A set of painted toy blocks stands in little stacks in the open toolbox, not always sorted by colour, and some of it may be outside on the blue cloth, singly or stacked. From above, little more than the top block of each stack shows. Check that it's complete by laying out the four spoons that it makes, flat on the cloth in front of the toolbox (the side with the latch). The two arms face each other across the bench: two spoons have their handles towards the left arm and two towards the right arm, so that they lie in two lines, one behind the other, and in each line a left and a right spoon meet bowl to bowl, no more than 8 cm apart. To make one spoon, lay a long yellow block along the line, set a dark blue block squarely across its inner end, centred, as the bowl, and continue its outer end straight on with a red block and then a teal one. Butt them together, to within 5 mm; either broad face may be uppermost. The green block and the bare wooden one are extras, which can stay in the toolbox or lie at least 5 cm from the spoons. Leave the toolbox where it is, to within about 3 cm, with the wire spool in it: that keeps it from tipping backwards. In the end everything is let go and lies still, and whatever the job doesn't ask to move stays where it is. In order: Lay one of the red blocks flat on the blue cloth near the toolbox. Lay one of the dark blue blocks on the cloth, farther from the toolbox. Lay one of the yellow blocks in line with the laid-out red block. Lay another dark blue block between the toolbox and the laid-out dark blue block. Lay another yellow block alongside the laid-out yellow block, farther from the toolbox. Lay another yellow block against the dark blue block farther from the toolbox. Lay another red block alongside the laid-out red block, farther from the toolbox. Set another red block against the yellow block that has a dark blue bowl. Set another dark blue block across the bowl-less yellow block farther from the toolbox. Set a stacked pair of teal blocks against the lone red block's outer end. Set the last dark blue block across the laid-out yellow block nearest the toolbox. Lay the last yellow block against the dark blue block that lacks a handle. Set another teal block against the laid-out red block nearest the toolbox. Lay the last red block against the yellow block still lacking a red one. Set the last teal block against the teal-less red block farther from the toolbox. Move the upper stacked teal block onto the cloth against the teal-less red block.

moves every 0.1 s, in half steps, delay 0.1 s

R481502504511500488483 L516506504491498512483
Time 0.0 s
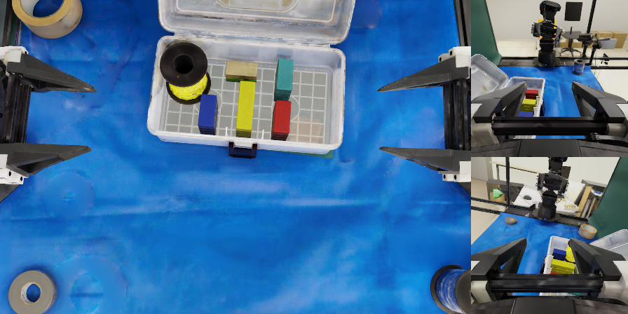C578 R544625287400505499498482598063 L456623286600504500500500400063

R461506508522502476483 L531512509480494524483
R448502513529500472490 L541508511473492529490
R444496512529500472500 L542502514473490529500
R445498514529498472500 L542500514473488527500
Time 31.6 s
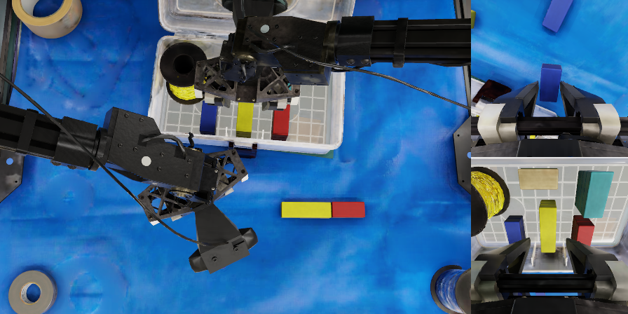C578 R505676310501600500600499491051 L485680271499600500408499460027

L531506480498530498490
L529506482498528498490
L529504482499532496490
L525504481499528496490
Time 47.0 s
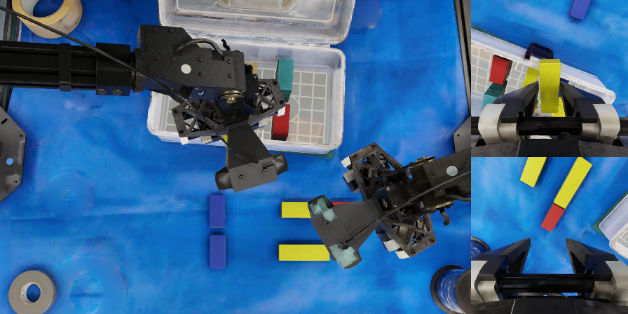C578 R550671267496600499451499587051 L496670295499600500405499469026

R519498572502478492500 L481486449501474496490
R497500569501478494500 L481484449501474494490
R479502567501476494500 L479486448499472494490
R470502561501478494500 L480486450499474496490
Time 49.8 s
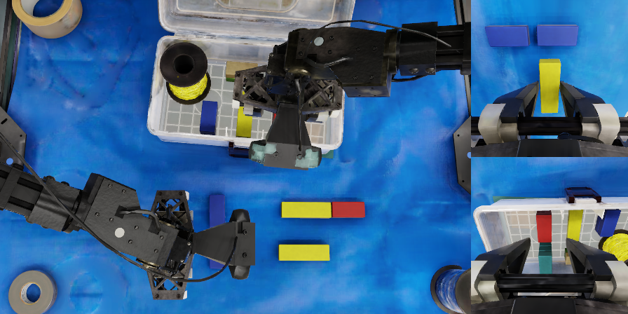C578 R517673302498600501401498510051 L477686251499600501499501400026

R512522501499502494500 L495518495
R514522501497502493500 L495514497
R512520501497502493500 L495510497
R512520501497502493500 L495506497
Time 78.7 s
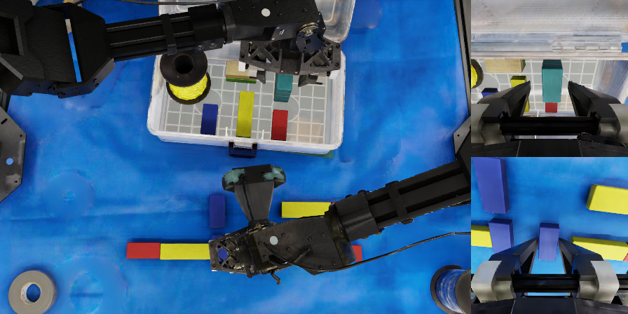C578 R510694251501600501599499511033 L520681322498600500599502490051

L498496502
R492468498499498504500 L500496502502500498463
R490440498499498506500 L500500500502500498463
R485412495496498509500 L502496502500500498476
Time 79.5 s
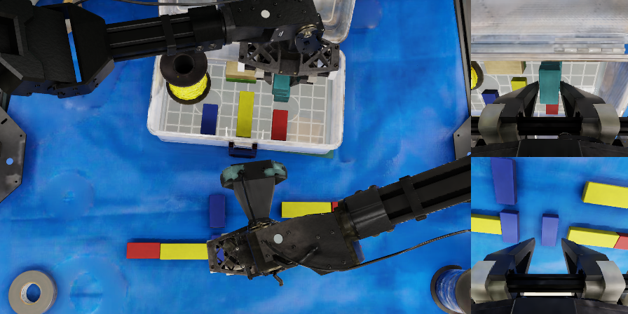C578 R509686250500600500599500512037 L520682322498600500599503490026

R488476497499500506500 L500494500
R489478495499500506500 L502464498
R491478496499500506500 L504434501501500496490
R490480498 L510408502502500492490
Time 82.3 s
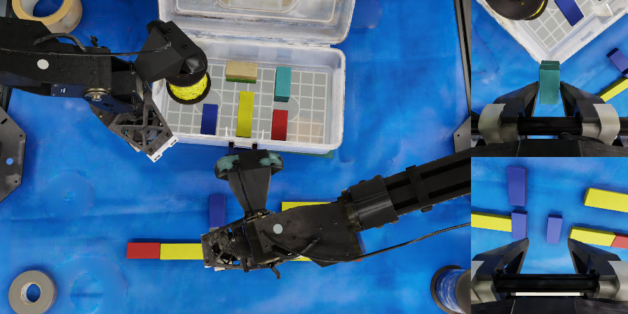C578 R507680254498600500599502514056 L463666294502600502567500426026

R476476570 L440524447499524506490
R476478570 L441528444499526506490
R477476567 L445528444501526506490
R478484569500504500500 L448528439501526504490
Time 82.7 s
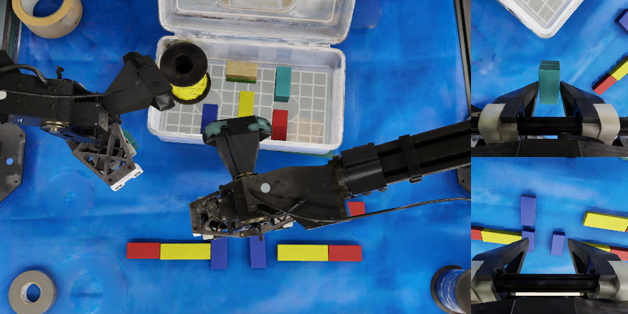C578 R503676264498600500599502513056 L453668286502600501556500417026

R478490571500504498500 L448530433501524506490
R480498569 L453528436501522506490
R479496575 L460532433501524506490
R476494581 L464534430501524506490
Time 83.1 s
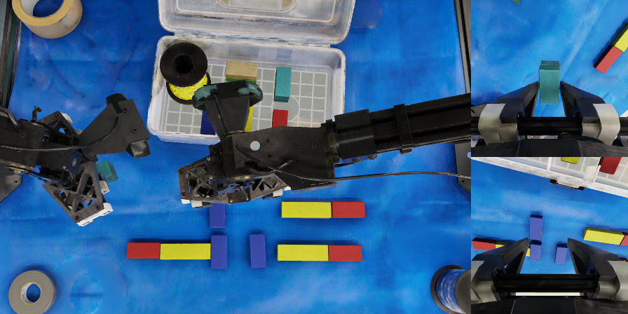C578 R499672275497600500599503513056 L445671275503600501544500410026

R478496569 L472530442502520509490
R480498571 L485528441503522507490
R478496577 L496528438501524506490
R482500560501502496500 L500524447501520504490
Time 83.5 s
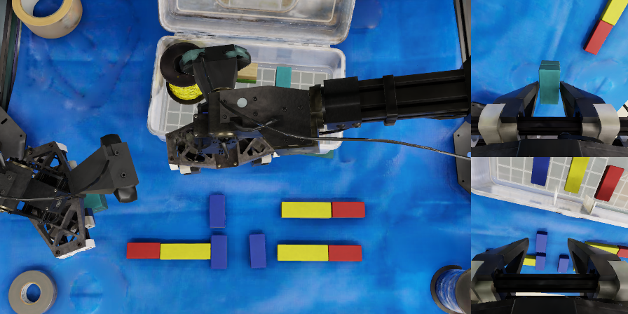C578 R495669286497600500599503513056 L441674264503600501532500405026

R483500564501504496500 L505524450501520504490
R481498565 L508528448503524505490
R483502568 L510532447503528507490
R484508570499504496500 L513534452503530507490
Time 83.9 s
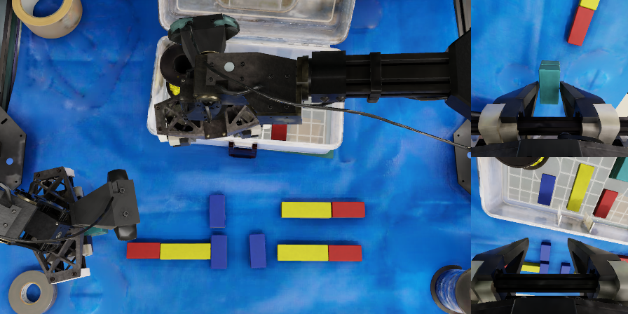C578 R492666295498600501599502512056 L441677256502600501519500402026

R488518563499504496500 L515534460503530505490
R488526555 L514534466503530505490
R490532545 L507534477503520505490
R494534538499502496500 L505536487501510504490
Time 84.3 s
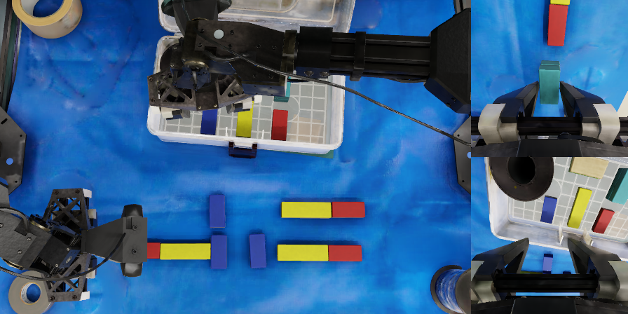C578 R490668305499600501599501511056 L443681250501600501502501400026

R496526526 L502528490
R498526518 L499528494
R499530512 L495530497503502505490
R500528510 L495530497503502505490
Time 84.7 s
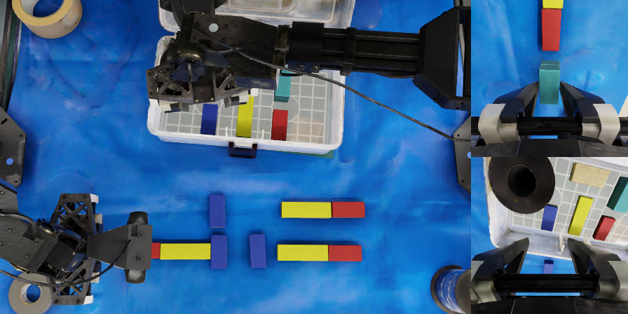C578 R489670307499600501599501511056 L445683249503600500500500400026

R504530511 L492530500505502507490
R506534510 L490532500505502507490
R508532510 L490530500505502507490
R508534510 L490524500505502507490
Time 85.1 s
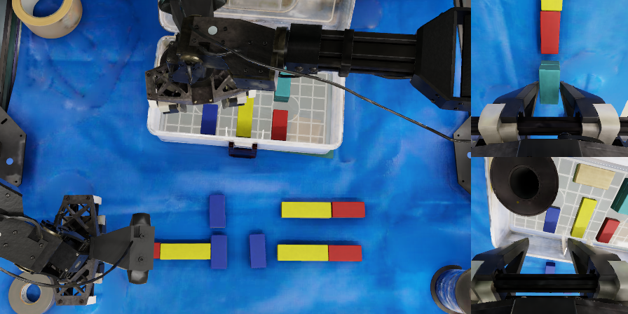C578 R488672307498600501599502511056 L445685249503600500500500400026

R508534510 L489522502505502507490
R508530510 L489520502505502507490
R510526510 L489520502505502507490
R508524508 L489520502505502507490
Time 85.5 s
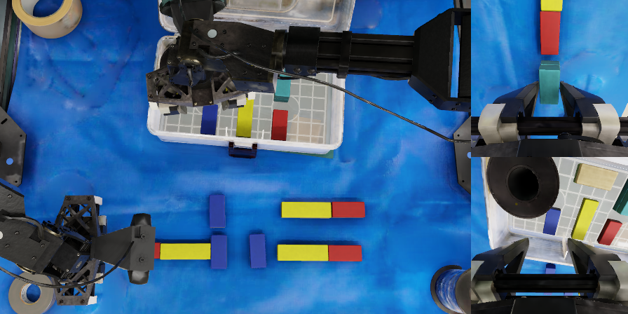C578 R488674307498600501599502511056 L445686249502600500500500400026

R510522510 L490514500
R508520510 L494508501
R508520508 L496504499
R506518510
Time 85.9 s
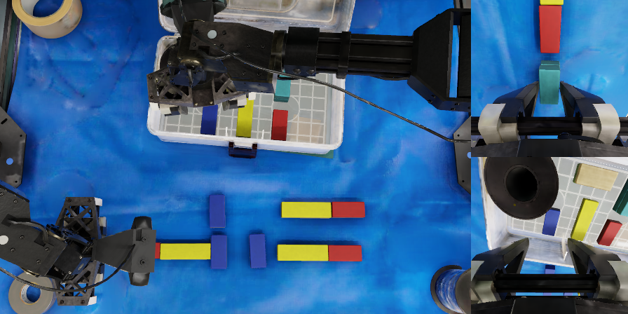C578 R488675308499600500599501511056 L444688249500600502499502400026

R505510507
R502506502
hold
hold
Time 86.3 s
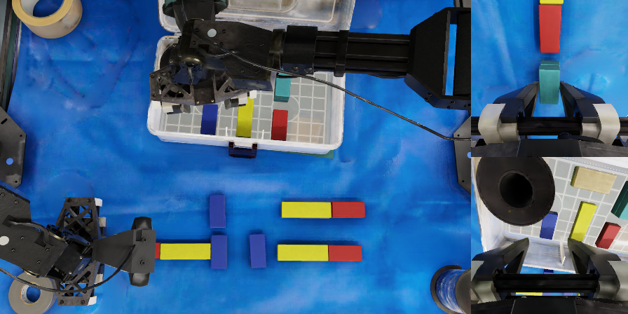C578 R489676309500600500599500510056 L444688249500600502499502400026

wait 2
R502524500 L504512509500498500490
R504546501 L513522517498496500490
R502568500 L520524511
R502576500 L526518502498496498490
R502554500 L522510495
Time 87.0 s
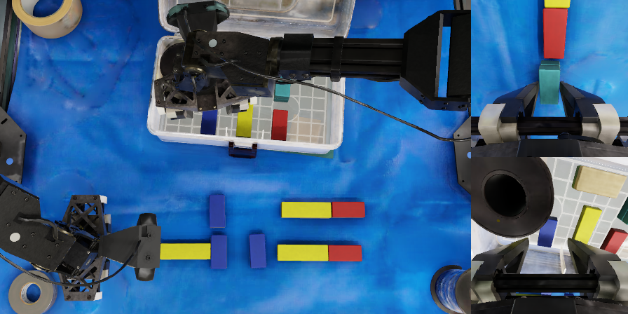C578 R489685309501600500599499510056 L445691250499600502500502400026

R500540500 L525504489
R498534500 L527504490
R500524500 L527504488
R500510500 L527504490
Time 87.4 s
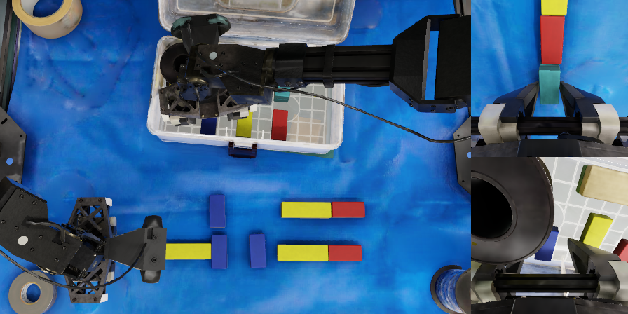C578 R490693309501600500599499510056 L447692249500600502500502400026

L520504494
L515504497
L513504497498498498515
L513506497498498498515
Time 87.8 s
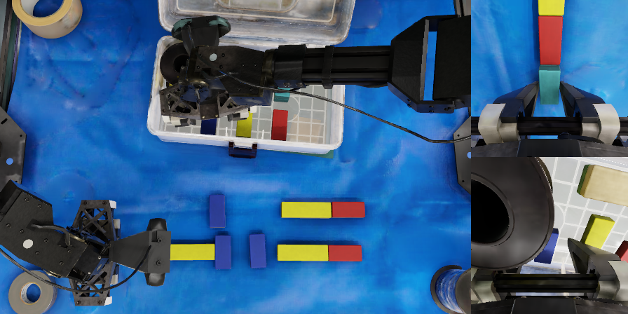C578 R490693309500600500599500510056 L448692248500600501500501400028

R500500500500500500460 L513502499499498496510
R500502500500500500460 L513498499
R500502500500500500472 L511466498
R500502500500498500488 L509436498497500495500
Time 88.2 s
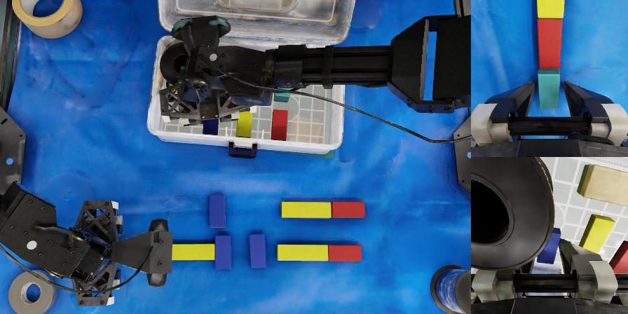C578 R490694309500600500599500510027 L449693248500600502500502400039

R500502500500500500488 L508426500
R500502500500500500488 L506450499
L504476499
L505488497
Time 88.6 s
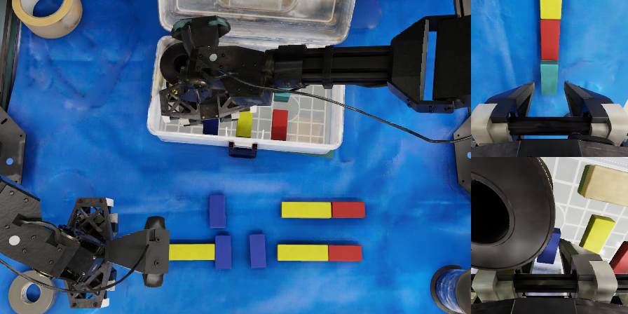C578 R489694309500600500599500511027 L449685248501600501500501400039

L507490497
R496472501502500502490 L507490497
R491442502501500504490 L507490497
R487414501502500509490 L504492499
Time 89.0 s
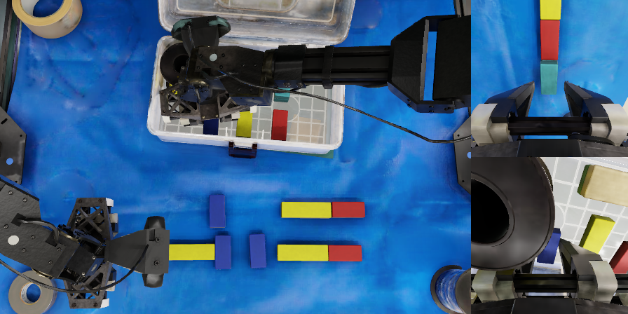C578 R490693309501600500599499511027 L450684248502600501500501400039

R481418504502500511490 L502494500
R483408502502500511490 L500498500
R487400501502500509490
R489402502502500509490
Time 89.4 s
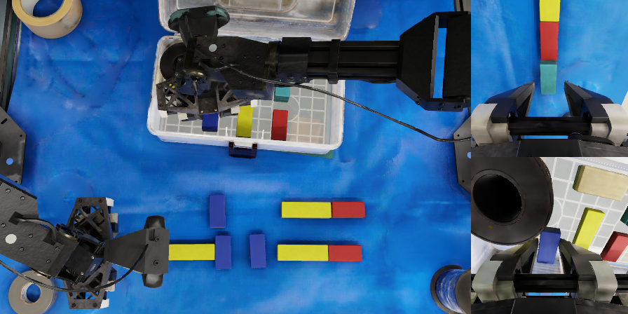C578 R490685309501600500599499511027 L450683248502600500500500400039

R489396502502500509490
R491392502502500509490
R491394502502500509490
R505426497503484507490
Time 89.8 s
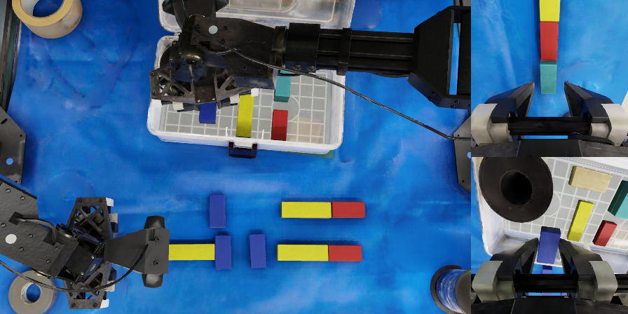C578 R489673309501600500599499511027 L450683248502600500500500400039

R518458492503466505490
R526472485501456504490
R526476485501456504490
R525476481501454504490
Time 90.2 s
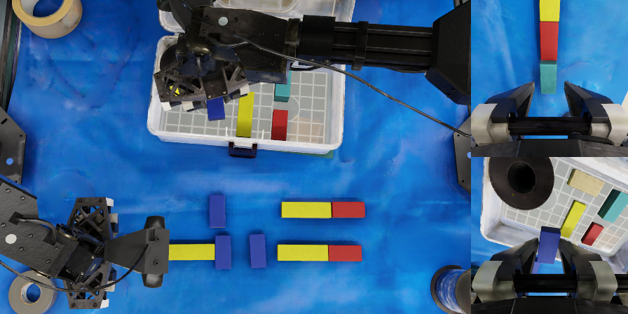C578 R492669308501600500595499530027 L450683248502600500500500400039

R523476479501454504490
R522478474501454504490
R523478472501454504490
R513480478501470504490
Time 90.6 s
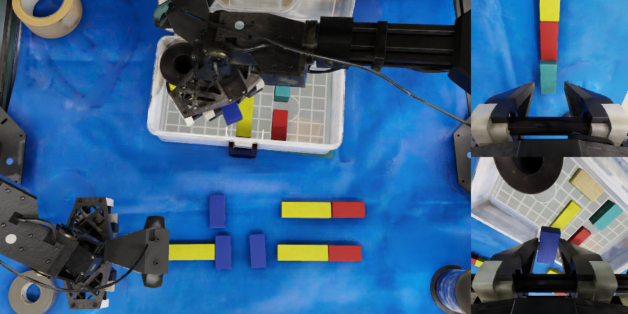C578 R497668306501600500583499555027 L450683248502600500500500400039

R511478480501472506490
R510480482501470506490
R511478480501470506490
R506480483501480504490
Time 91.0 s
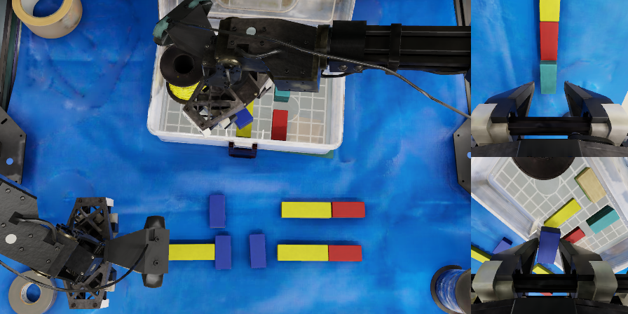C578 R500668305500600500572500569027 L450683248502600500500500400039

R506482483501482504490
R508482481501478504490
R509480479501472504490
R508480481501476504490
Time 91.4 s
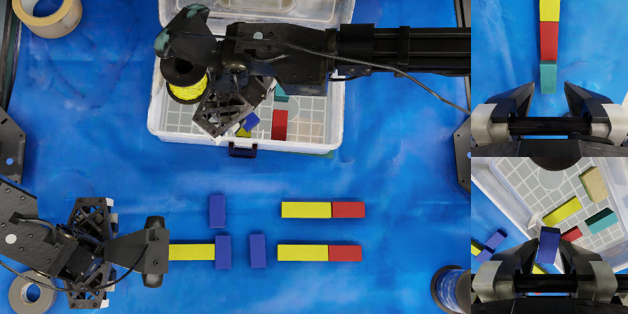C578 R501668303501600500563500577027 L450683248502600500500500400039

R504482484501484504490
R500482490501492504490
R498482491501496504490
R496482491
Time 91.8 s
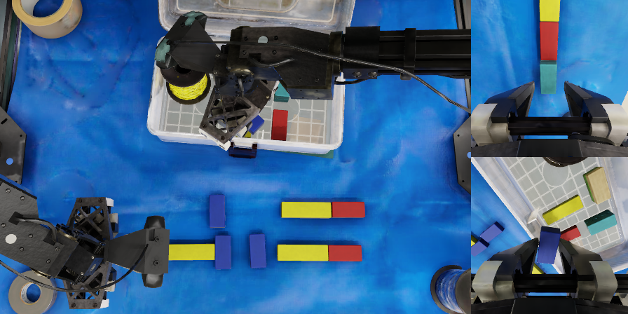C578 R503668302501600500557499582027 L450683248502600500500500400039

R496482491
R495486493
R497492495
R498494500
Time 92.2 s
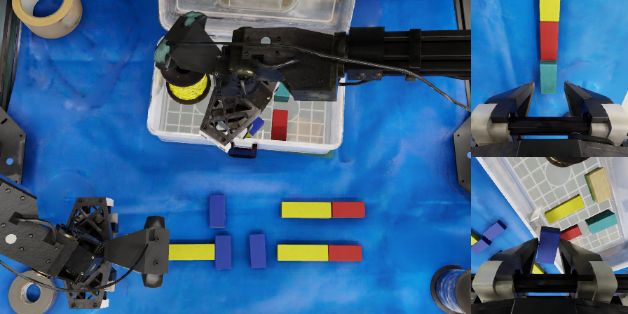C578 R502666301499600500556500583027 L450683248502600500500500400039

R498496500
hold
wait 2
R508498494500484500490
R515500487500468500490
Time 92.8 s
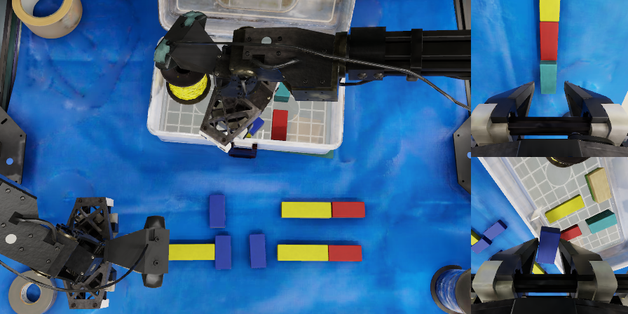C578 R502666301499600501555500584027 L450683248502600500500500400039

R525502481500458500490
R528508478500456498490
R529510480500456498490
R528512478500456498490
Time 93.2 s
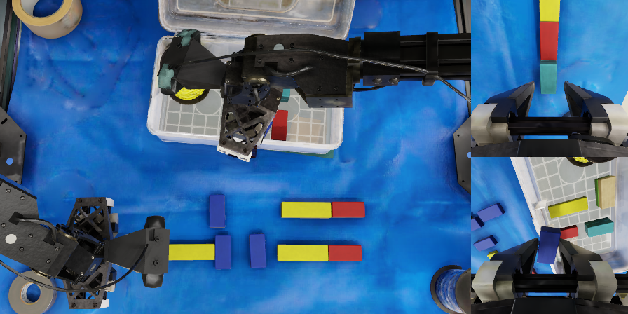C578 R505665298498600501532500595027 L450683248502600500500500400039

R528512478500456498490
R528512478500456498490
R528512478501456496490
R526512477501456496490
